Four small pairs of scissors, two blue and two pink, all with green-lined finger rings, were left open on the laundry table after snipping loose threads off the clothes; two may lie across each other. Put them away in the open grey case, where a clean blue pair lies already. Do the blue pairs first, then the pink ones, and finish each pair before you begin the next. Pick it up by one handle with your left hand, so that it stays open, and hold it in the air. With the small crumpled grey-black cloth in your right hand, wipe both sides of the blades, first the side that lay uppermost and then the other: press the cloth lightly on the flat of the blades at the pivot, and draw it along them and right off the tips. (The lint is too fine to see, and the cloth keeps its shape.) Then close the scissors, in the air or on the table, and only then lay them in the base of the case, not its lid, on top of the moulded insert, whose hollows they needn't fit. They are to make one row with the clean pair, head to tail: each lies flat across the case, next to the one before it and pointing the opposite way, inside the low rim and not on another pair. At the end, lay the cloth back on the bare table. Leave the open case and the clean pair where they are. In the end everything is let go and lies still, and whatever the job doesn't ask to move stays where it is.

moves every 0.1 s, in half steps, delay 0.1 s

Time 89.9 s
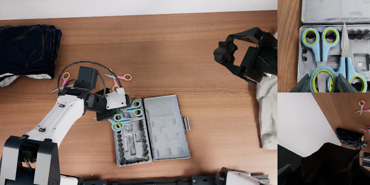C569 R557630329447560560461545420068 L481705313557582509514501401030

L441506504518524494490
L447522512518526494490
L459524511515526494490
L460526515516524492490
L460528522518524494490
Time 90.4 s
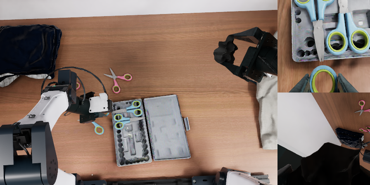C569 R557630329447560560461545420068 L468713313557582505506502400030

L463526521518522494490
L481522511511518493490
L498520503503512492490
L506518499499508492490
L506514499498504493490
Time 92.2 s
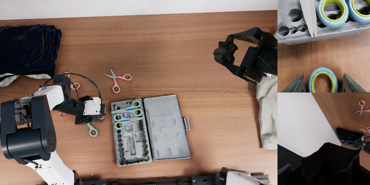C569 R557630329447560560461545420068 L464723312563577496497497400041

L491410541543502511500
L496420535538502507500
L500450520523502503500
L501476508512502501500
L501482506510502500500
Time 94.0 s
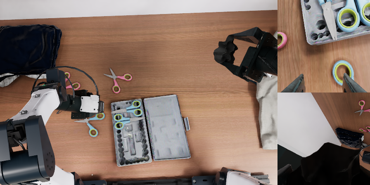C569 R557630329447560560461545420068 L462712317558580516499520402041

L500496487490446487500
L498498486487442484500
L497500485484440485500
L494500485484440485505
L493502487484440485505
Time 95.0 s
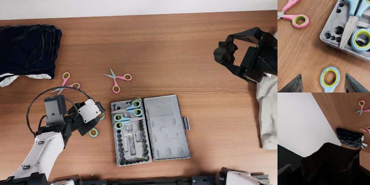C569 R557630329447560560461545420068 L462710312549572549558515420046

L486510489486436489505
L482512491486434489500
L482512491486434489500
L479512494487432490500
L477512494489432491500
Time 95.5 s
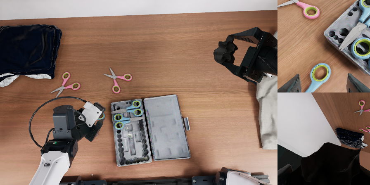C569 R557630329447560560461545420068 L463710309536571560581507442050

L474514495489430491500
L471516495491430493500
L470514496493428492500
L468512498495428493500
L466510498497426495500
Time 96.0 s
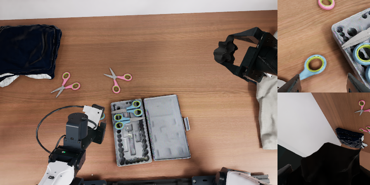C569 R557630329447560560461545420068 L464712306519573565597498474050

L464510497498426493500
L464512494497426495500
L462516490497426495500
L463512491498426496500
L467502497501426496500
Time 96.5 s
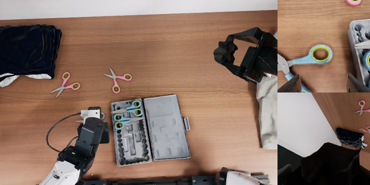C569 R557630329447560560461545420068 L462716303499576565599493509050

L472492503505426497500
L477482513512428494500
L480480515513428493500
L480482512512428494500
L484484510515430494500
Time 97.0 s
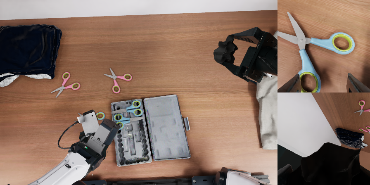C569 R557630329447560560461545420068 L459718299478581555589494545050

L489484511517432495500
L487486510517432495500
L490486513517434495500
L493484515518452496500
L496484518518468499500
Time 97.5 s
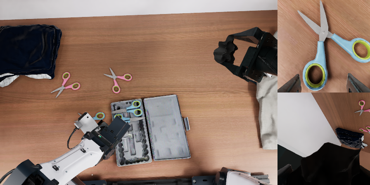C569 R557630329447560560461545420068 L458719297464582544567490573050

L496482518516482502500
L495484519512490507500
L495484519509492507500
L495484519508494509500
L496486515508496509500
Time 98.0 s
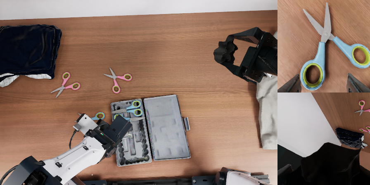C569 R557630329447560560461545420068 L458718298462581545562486577050

L495492509505498507500
L495496503
hold
hold
hold
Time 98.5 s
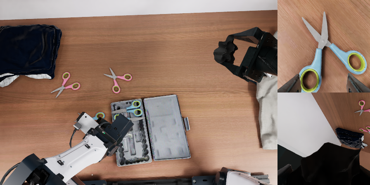C569 R557630329447560560461545420068 L458717299459578547561486578050

hold
L497512495493496505500
L493524492489494507500
L493522492491494505500
L493518492492496504500
L496514492493496505500
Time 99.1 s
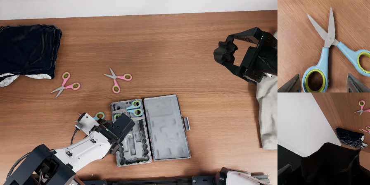C569 R557630329447560560461545420068 L457720298455579542561493579050

L495514491495498503500
L493514492495498503500
L493514489495498503500
L493512492495498503500
L493512492495498503500
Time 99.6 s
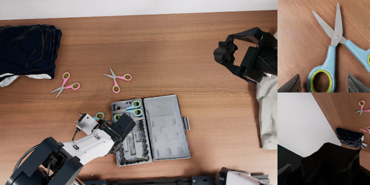C569 R557630329447560560461545420068 L455723297451579537560499580050

L495512491495500503500
L495510493
L497506495
L498508493
L498508493
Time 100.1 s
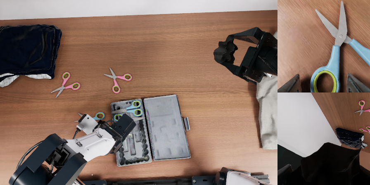C569 R557630329447560560461545420068 L455723296449578536560502580050

L498508493
L498508493
L498506493
L496506492
L496506492
L496506492
L496506492
L496506492
L499506492
L499506492496500499460
L496506492496500499460
L498506493496500499471
L499506492496500499471
L499506492496500499471
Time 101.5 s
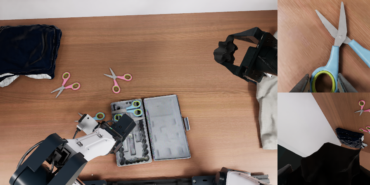C569 R557630329447560560461545420068 L455723297449578537560501580030

L495484493
L492464497498500499490
L492446504501502498490
L498432519508504496490
L508430535512516497490
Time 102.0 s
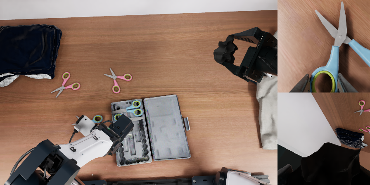C569 R557630329447560560461545420068 L452720293449580532560506580030

L517432549514526498490
L522436556514540501490
L525436558515548504490
L524438557515552507490
L516444551513554510490
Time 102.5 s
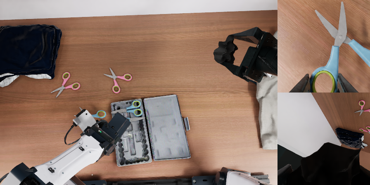C569 R557630329447560560461545420068 L456711299460579547577501564030

L511450544511554511490
L511454541510556513490
L512454540512556514490
L513456538514556514490
L513456538514556514490
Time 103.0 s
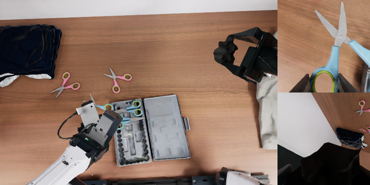C569 R557630329447560560461545420068 L459706306477574563593498536030

L514456537516556515490
L514456537517556514490
L516456535520556513490
L516456535521556512490
L518456535523558513490
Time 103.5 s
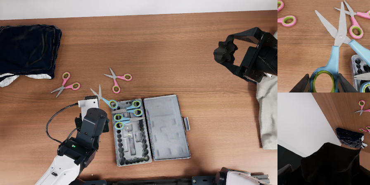C569 R557630329447560560461545420068 L461701313496567575600500505030

L520456533524558514490
L522456533526558513490
L522454533529558512490
L522454533530556511490
L522460530530556514490
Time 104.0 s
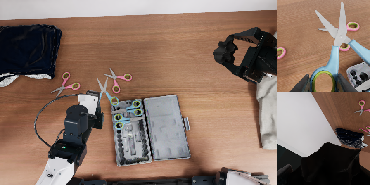C569 R557630329447560560461545420068 L462696320517555581597507475030

L522464527530556514490
L519462528532556515490
L517460526533556513490
R472510500498490499490 L519458525533552513490
R443522501498482499490 L519450525534546512490
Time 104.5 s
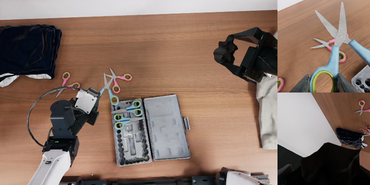C569 R557630329447560560461545420068 L462695324536547581586516452030

R422534499497474498490 L516442528535542510490
R446532498494482498490 L510440526532530508490
R447532499494484498490 L506438531532528508490
R439536503494482498490 L504436534534528509490
R422546502491476498490 L500436538538528510490
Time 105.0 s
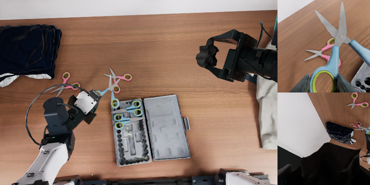C569 R544633328439560552474547415068 L464694325551541576574524437030

R446540503491484498490 L500438533534522509490
R445540502491484498490 L499442530531524509490
R436540503492480497490 L498440532534526509490
R420546501491476498490 L496440535537528511490
R445542502491484498490 L498444529533522510490
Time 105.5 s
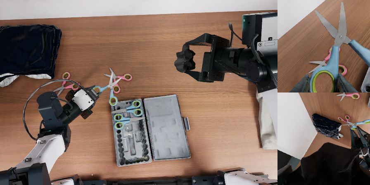C569 R530638328432561540489545412068 L464692328561534572564533431030

R446542501492484497490 L497444526535522510490
R436540500494480498490 L495442529537524511490
R419546500492474497490 L492444532537526511490
R444540499492482497490 L493446528533520510490
R442534500495480496490 L494448523533522510490
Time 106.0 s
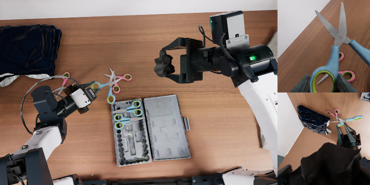C569 R516646328427564526503540409068 L464689331569527567552545427030

R433528501498476499490 L493448525535524510490
R416532500498470499490 L491448528537526511490
R438518502503478500490 L494454521531520509490
R436512500503478502490 L494452521533520510490
R429510500505474504490 L491454521533522510490
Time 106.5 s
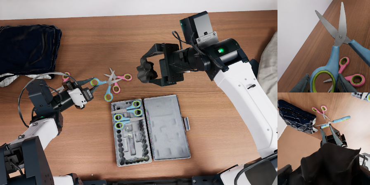C569 R505653328426566514516537408068 L464686333577522560541556428030

R418518501503470502490 L489452524536522513490
R436518500502476501490 L490454520533518510490
R447514499503478502490 L491454518533516510490
R453508498503480505490 L491458518529516508490
R454510497503480505490 L490460520528514509490
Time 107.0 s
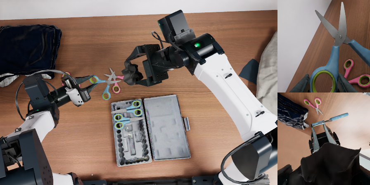C569 R495658328426567504527536411068 L463684335582519555532564430030

R457512497502482504490 L491460518527512508490
R463506499502484504490 L489460517525510507490
R466502498503486505490 L489462517523508506490
R468500498502488504490 L489464517521508506490
R470502496502488504490 L489464517519506505490
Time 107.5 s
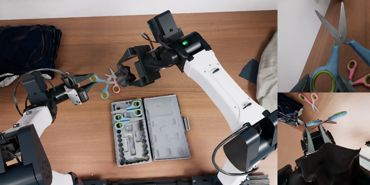C569 R489661328425566498534536413068 L463683335584518551526569432030

R470504496502488504490 L489462517521506506490
R472504496500488503490 L489462517519506505490
R477500497500490503490 L489464517519504505490
R481498498500492503490 L489466517518504504490
R484496495502494504490 L490468515513502503490
